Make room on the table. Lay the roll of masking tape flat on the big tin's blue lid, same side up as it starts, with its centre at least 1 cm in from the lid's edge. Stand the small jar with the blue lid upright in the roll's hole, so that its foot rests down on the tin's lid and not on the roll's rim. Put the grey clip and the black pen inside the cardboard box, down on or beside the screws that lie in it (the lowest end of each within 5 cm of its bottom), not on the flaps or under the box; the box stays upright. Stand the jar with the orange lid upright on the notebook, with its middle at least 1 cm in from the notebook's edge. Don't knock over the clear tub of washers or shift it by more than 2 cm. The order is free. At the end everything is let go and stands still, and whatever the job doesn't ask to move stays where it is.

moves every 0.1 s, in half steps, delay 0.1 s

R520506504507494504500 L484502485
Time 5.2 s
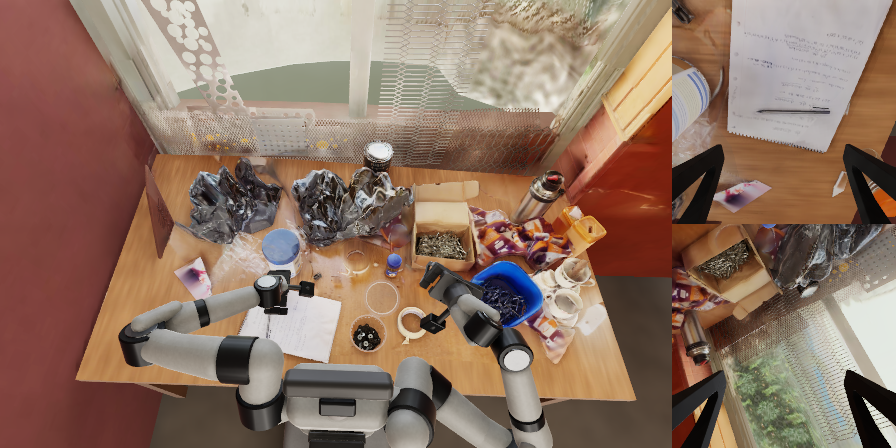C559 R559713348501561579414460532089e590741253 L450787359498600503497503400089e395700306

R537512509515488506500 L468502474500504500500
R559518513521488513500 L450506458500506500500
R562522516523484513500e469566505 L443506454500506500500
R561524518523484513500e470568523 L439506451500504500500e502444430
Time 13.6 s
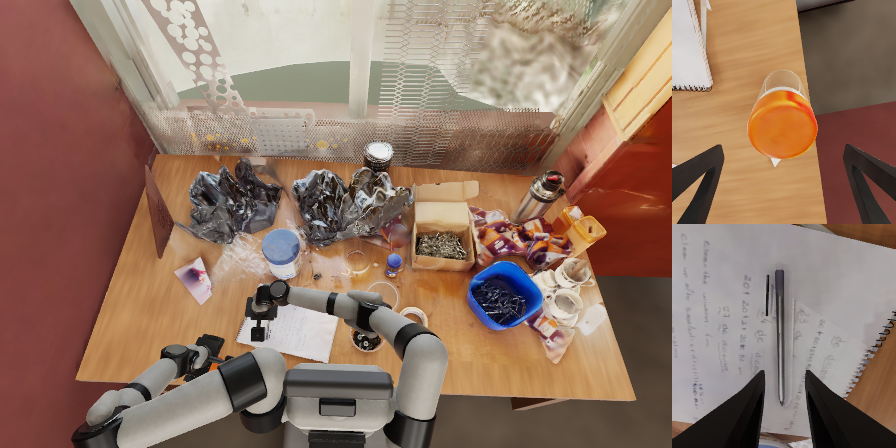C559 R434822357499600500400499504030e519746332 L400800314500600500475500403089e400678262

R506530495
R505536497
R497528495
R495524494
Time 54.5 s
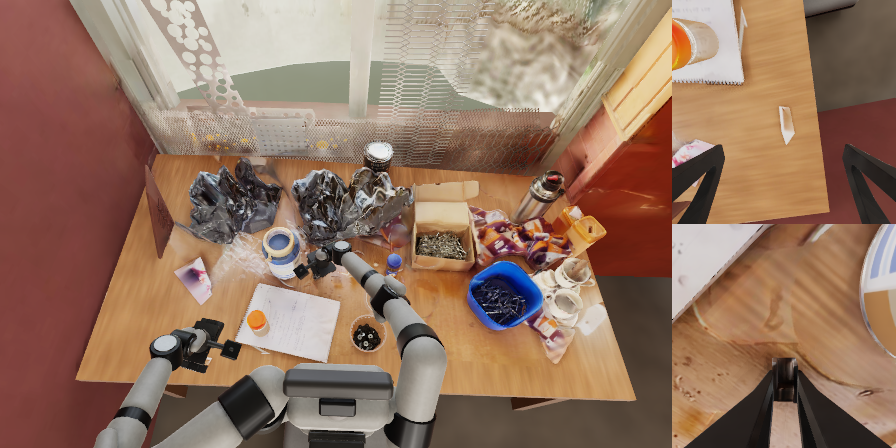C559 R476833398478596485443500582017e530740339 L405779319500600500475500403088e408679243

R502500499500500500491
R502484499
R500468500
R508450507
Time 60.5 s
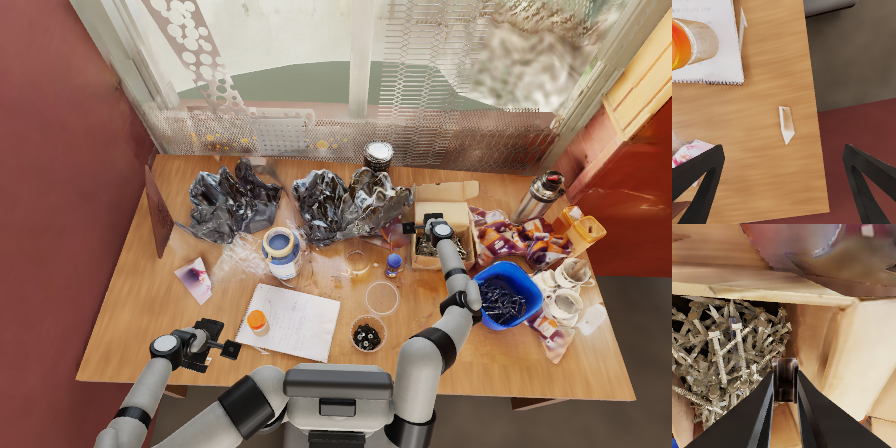C559 R584812431512594533500467594016e570732330 L405779319500600500475500403088e408679243

R486554504e466536509
R480546503
R482524503501498502517
R482506505503498503517
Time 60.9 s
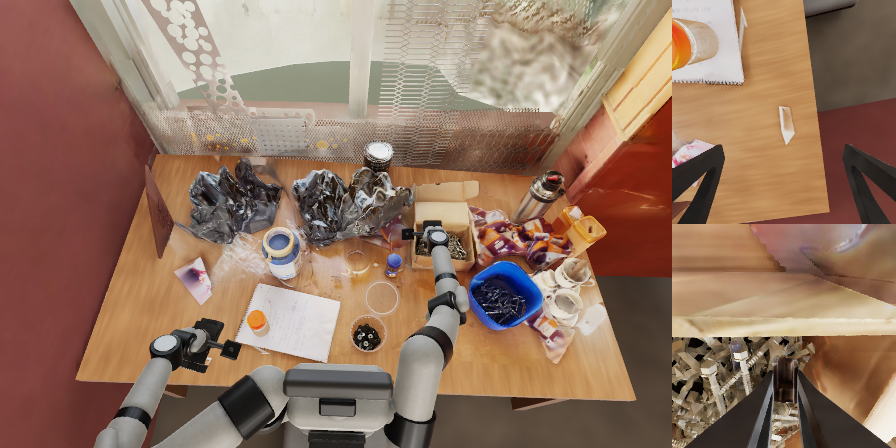C559 R585821431514593534503465594018e565738332 L405779319500600500475500403088e408679243

R486500504502498501513
R491500503
R495500503
R491500503
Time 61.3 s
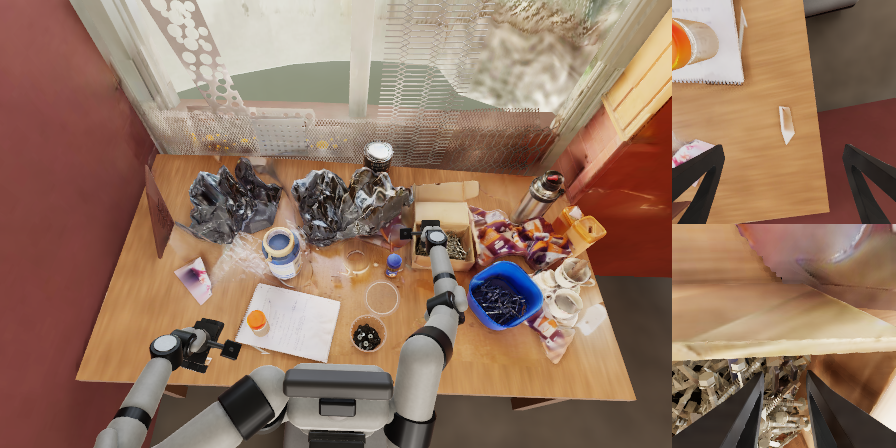C559 R583822431513593535503464593031e564738332 L405779319500600500475500403088e408679243

R496500501
R496480499
R496458499
R507436496
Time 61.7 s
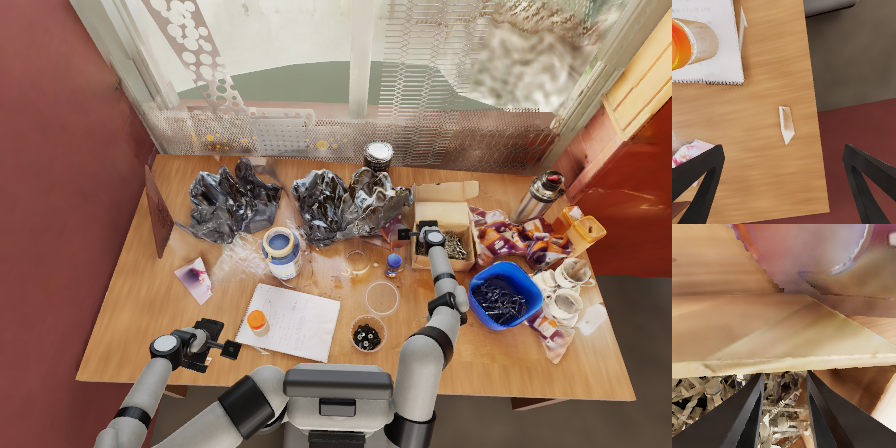C559 R580821431512593535502464593031e566737331 L405779319500600500475500403088e408679243

R516424494
R512424493
R509430492
R508460494
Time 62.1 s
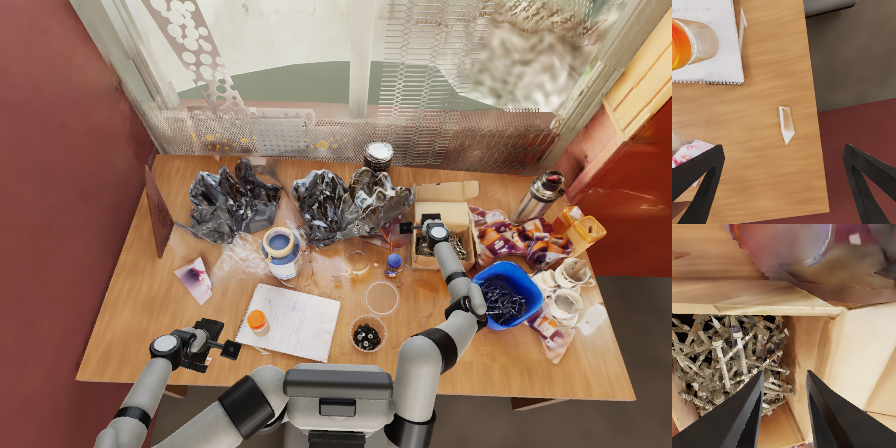C559 R581807430513593536502464593031e575732327 L405779319500600500475500403088e408679243

R507484498e511500493
R501500496e504508495
R502506494
R505502497
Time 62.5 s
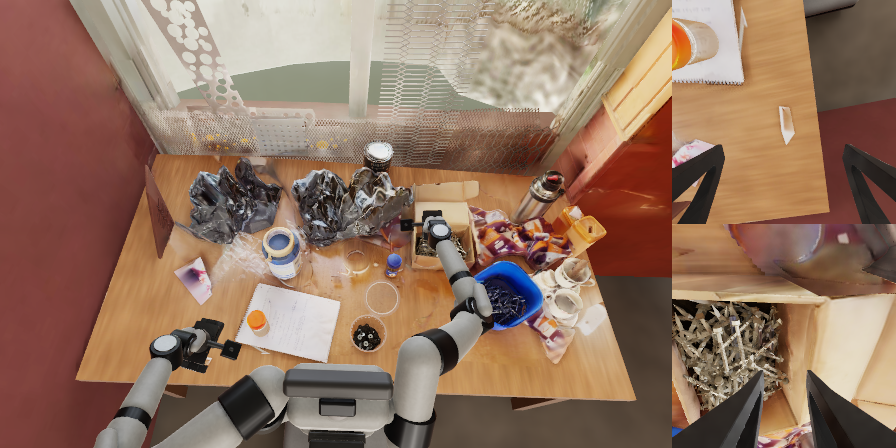C559 R581803430513593536502464593031e577731325 L405779319500600500475500403088e408679243

R505498497
R504498499
hold
hold
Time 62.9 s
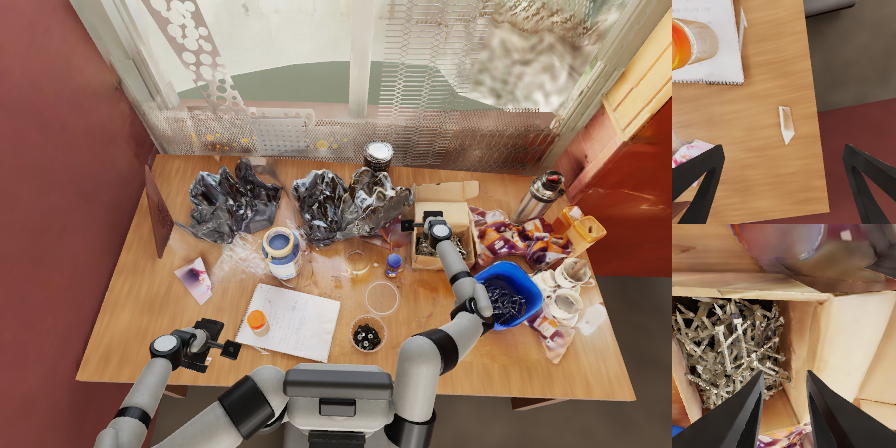C559 R581803430513593535502464593031e577731325 L405779319500600500475500403088e408679243

hold
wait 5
R483496487496498507540
R468490474492498514540
R457486462489496517528
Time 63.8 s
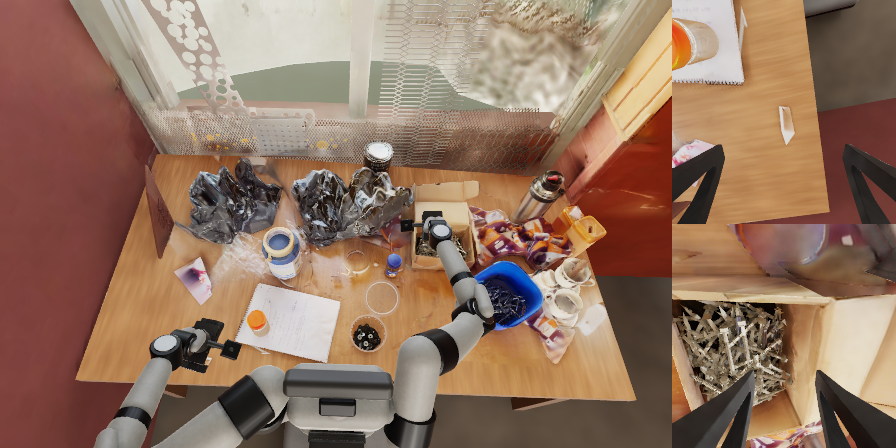C559 R578802428508594533503466594065e579730324 L405779319500600500475500403088e408679243

R455486453484496518509
R452490450484496520500
R452488452484498520500
R452492450484498520500
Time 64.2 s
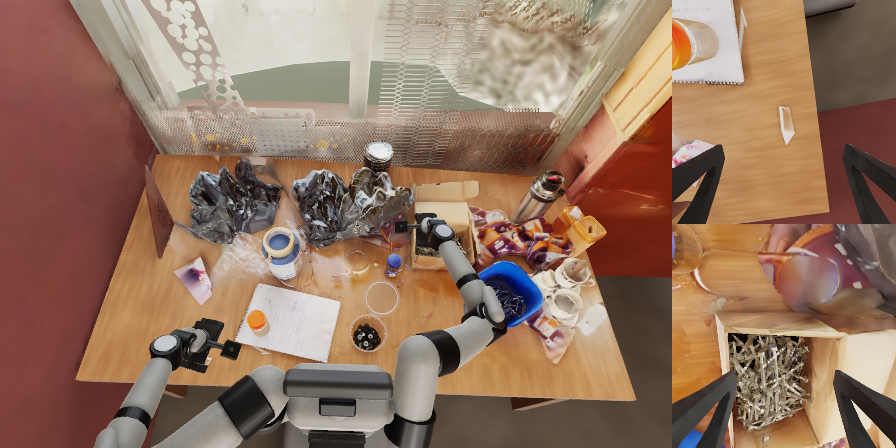C559 R569798420495597525504475597073e583728320 L405779319500600500475500403088e408679243

R448492449484498520500
R449496447484498520500
R452498450484496518500e514508481
R472502467490498512500e508512486
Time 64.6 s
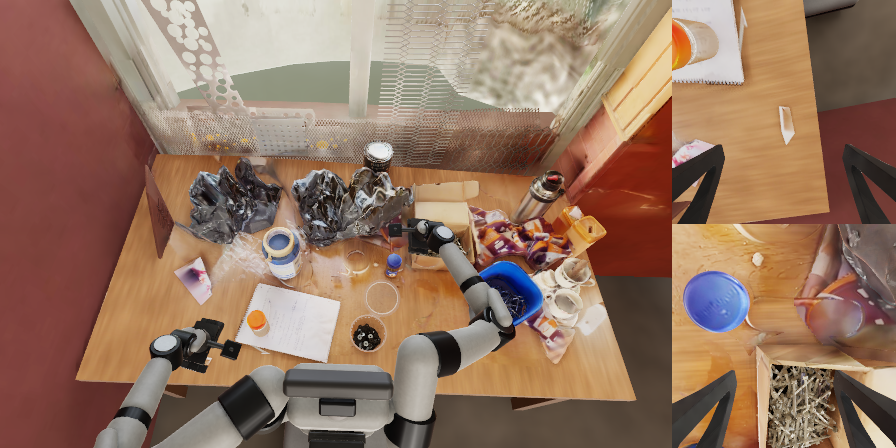C559 R557796410480597513504488599073e586727317 L405779319500600500475500403088e408679243

R476504474491500510500
R476502474491500510500
R471498477493498510500
R477500479495498511500
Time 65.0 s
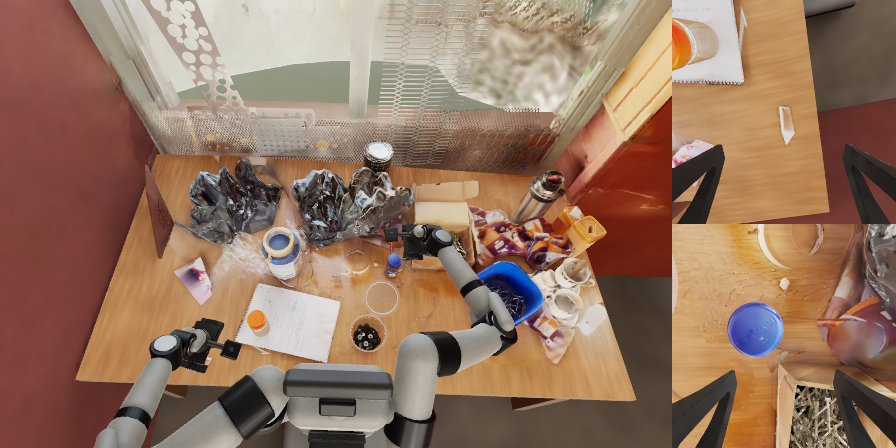C559 R553796406474596508504493600073e587728315 L405779319500600500475500403088e408679243

R490502485496500507500
R493506489496500505500
R490506493496500505500
R486508492496500505500
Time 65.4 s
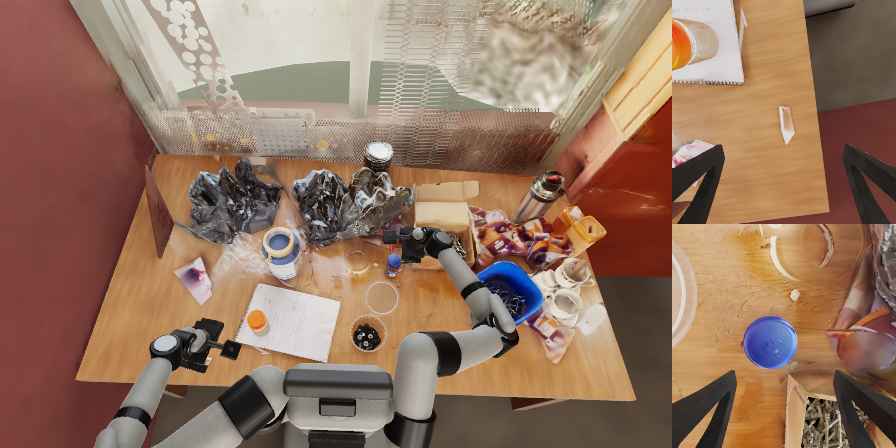C559 R550797403469595505504496600073e588728314 L405779319500600500475500403088e408679243

R486510490496498507500
R486510490496498507500
R488508492496500505500
R490504497
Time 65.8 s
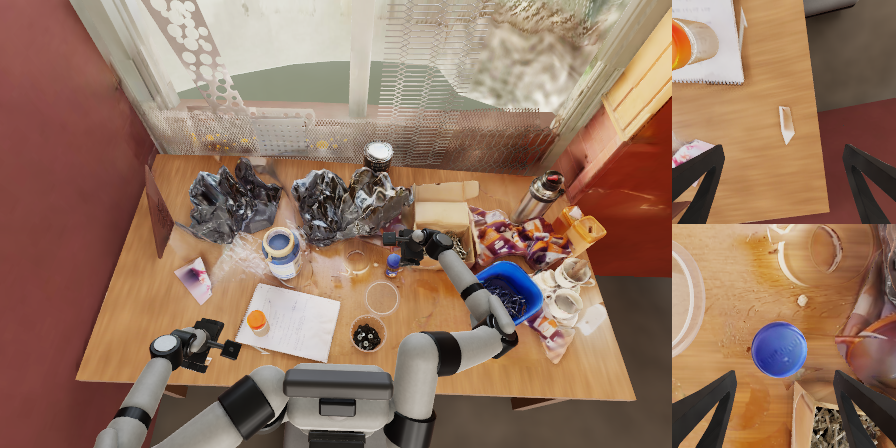C559 R549799401467594503504498600073e588729314 L405779319500600500475500403088e408679243

R492500498
R494500498
R496500499
hold
R496500499
hold
